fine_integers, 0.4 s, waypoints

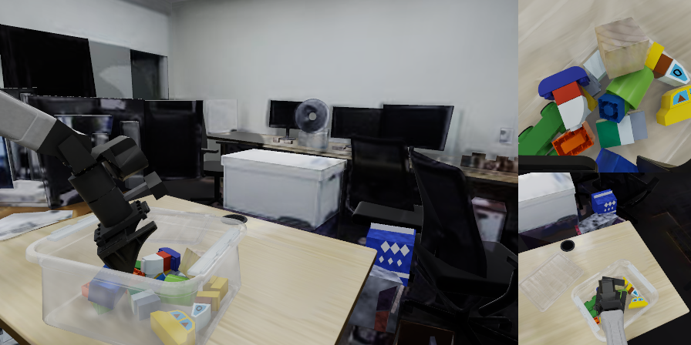R 350 -78 82, 40 -22 -89, -46 -89 2, 74. Camera 75 -589 401, 79 57 -23, 60 -80 3
35039,-7789,8196,28531,-6899,6850,7389

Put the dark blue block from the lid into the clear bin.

36132,-7870,9429,28391,-6898,7580,7306
